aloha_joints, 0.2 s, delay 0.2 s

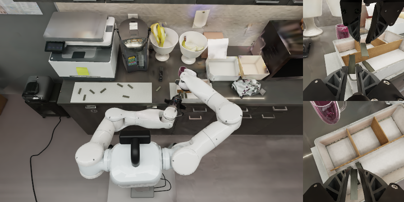R joints 28 -36 -37 -94 162 22 -63, 521 -322 95, 35 -17 -92, -43 -90 0, 11. L joints 27 -99 4 -80 -84 6 66, 466 -268 73, 83 -39 -40, -43 -90 0, 13. Camera -158 -44 1167, 48 -3 -88, -3 -100 2
[0.464, -1.726, 0.063, -1.400, -1.470, 0.113, 1.154, 0.15, 0.487, -0.628, -0.641, -1.634, 2.834, 0.390, -1.094, 0.13]

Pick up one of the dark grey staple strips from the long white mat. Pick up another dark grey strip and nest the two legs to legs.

[0.464, -1.749, 0.062, -1.371, -1.470, 0.111, 1.145, 0.09, 0.479, -0.625, -0.630, -1.635, 2.832, 0.390, -1.100, 0.09]
